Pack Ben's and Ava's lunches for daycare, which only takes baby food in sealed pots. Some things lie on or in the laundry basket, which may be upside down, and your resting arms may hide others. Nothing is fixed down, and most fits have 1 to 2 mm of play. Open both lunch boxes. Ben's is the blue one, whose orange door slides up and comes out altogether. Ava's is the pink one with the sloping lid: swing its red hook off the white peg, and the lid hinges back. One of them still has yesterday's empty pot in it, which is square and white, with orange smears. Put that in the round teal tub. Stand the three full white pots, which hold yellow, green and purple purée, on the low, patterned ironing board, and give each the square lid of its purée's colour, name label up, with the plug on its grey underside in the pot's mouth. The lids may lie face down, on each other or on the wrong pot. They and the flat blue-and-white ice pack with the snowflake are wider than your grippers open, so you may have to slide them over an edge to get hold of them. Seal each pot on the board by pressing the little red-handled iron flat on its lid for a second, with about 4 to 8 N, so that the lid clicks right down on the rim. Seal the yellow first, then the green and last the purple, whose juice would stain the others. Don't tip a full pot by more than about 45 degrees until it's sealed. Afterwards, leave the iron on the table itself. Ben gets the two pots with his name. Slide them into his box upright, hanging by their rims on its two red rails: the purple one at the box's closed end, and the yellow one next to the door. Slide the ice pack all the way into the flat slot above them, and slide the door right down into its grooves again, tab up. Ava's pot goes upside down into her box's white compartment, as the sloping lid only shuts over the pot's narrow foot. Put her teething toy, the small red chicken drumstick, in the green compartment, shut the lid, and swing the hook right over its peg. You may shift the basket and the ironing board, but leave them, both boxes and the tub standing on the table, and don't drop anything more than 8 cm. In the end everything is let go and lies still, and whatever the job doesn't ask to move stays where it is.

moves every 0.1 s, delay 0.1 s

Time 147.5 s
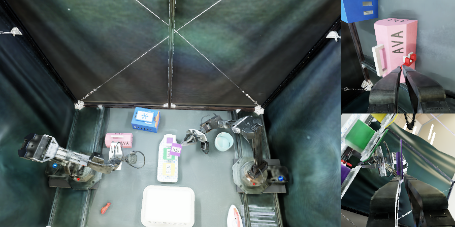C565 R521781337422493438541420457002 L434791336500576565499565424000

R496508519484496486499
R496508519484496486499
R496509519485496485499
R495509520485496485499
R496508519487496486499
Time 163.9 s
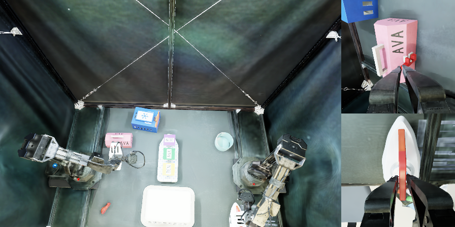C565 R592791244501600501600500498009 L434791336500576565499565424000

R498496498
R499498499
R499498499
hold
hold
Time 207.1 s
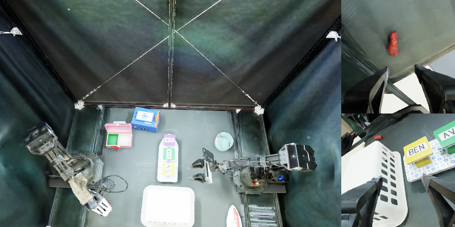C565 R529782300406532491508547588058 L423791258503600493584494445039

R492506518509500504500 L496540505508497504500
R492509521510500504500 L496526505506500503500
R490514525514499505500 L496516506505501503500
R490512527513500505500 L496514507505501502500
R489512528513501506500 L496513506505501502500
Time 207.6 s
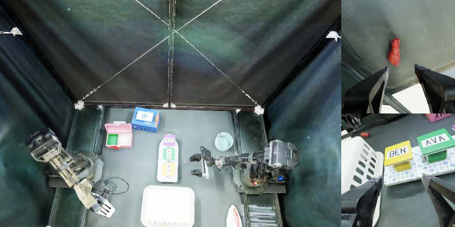C565 R526789310405530496506530595058 L423798258501600496585497448039

R488512527514500506500 L495513507505502502500
R489512526513500506500 L496509504503501502500
R492505519508500505500 L498505502
R493503515507500505500 L499503502
R494503514507500505500
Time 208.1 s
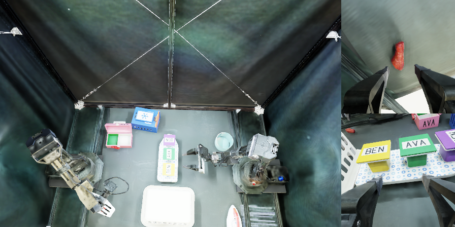C565 R523796318403526500503514599058 L422801259499600499585500448039

R494503514507501505500
R494501513506501504500
R495500511505501504500
R495500510504500504500
R496500510504500504500
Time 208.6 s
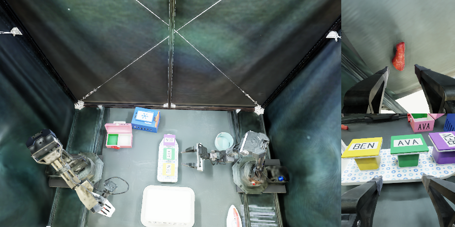C565 R522799322403523502503506600058 L422801259499600500585500448039

R496500510504501503500
R496500509504501503500
R496497506502500503500
R498496505501501503500
R498495504
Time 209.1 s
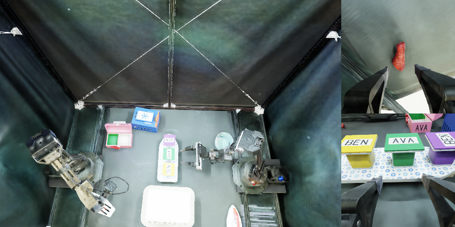C565 R521800325402521502503502600058 L422801259499600500585501447039

R498495503
R498495503
R498495502
R498496502
R499497502
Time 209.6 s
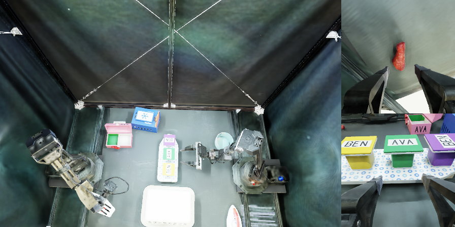C565 R521800325402520503503502600058 L422801259499600499585501447039

R500498501
hold
hold
hold
L500512499500501500500
L500524498500502500500
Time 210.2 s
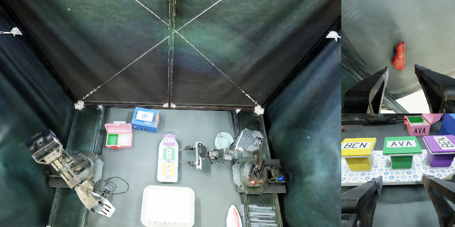C565 R521799325402519503504501600058 L422802259499600499585500447039

L500527499
L500523500
L499520501
L499519501
L499513501
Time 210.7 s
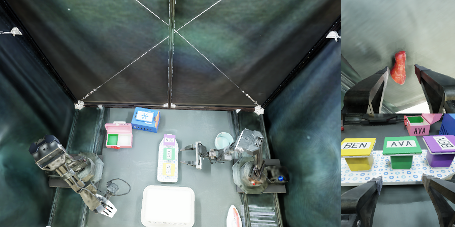C565 R521799325402519503504501600058 L422812259499600499584500446039

L500506500
L499502500500501500461
L499501501500501500461
L499501501501500500475
L499501501501500500482
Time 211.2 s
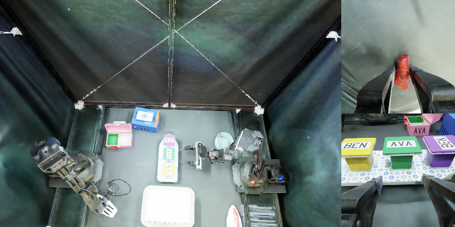C565 R521799325402519503504501600058 L422813259499600499584500446018

L499501501501500500483
L499500501500500500483
L501486498499500499490
L503472496498500498490
L502466497499500499490
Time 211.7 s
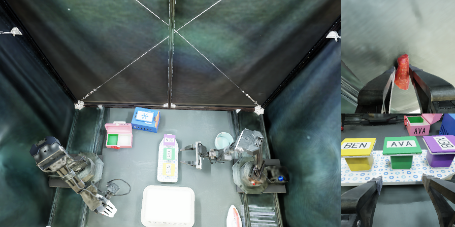C565 R521799325402519503504501600058 L421810259499600500584501445018

L501467498499500500490
L501478498
L503487497
L504492495
L505493494
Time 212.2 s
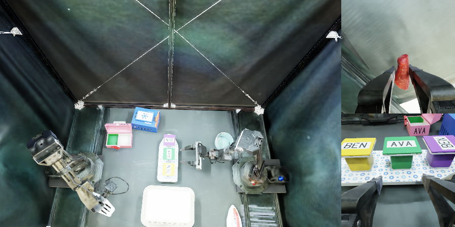C565 R521799325402519503504501600058 L420804260498600501584503445018

L505494494
L506494494
L504496496
L503497498
L501499499
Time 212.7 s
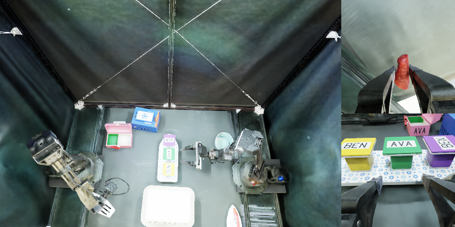C565 R521799325402519503504501600058 L421802259499600500584501445018

L501499499
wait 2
L500478510500496500490
L500457522501493500490
L500444530500491500490
L500443534501490500490
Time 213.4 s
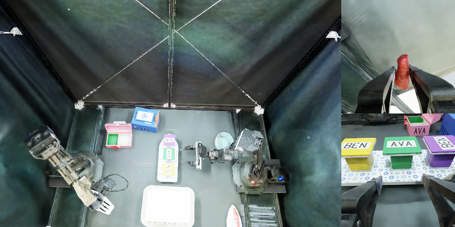C565 R521799325402519503504501600058 L422790264499600499587500450018

L499451543501490500490
L499459551501491500490
L500474551501491500490
L500486546501492500490
L500493542501493501490
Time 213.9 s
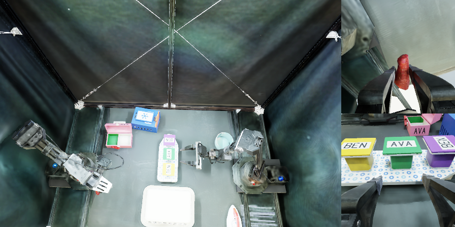C565 R521799325402519503504501600058 L422773284501600499592498462018

L499499528501496502490
L498503529502495502490
L497505534502495502490
L497505536502494502490
L496507538501493503490
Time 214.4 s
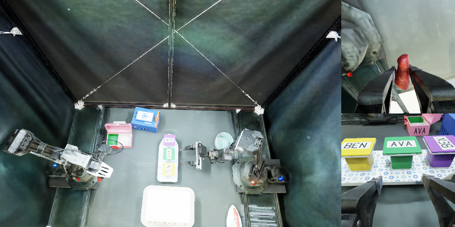C565 R521799325402519503504501600058 L422771298502600499595498469018

L495508538501494504490
L495508533501494504490
L497505534501494502490
L498504537501495502490
L500503534501494502490
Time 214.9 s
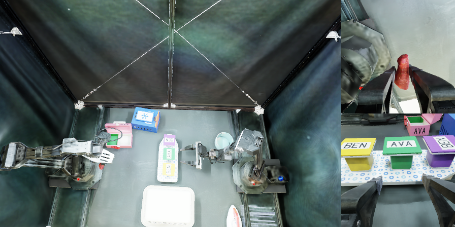C565 R521799325402519503504501600058 L421772313501600500597499475018

L501503535500494501490
L502503537500495501490
L501504542500493501490
L501509541500493501490
L501514541500494501490
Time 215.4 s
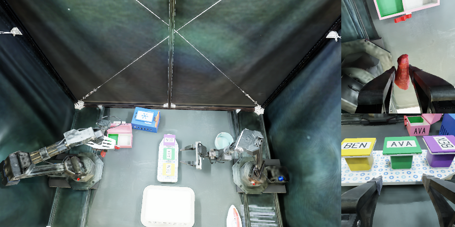C565 R521799325402519503504501600058 L420774329500600500599500483018

L501517541500494501490
L501513529500495500490
L501518525501495500490
L501526524500495500490
L500532526500494501490
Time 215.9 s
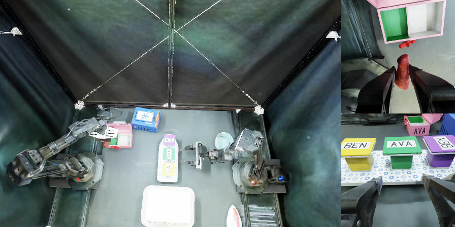C565 R521799325402519503504501600058 L421781343501600501600499491018

L498528518499495501490
L498525513499497501490
L498524510499497501490
L497523509499497502490
L497520507499498502490
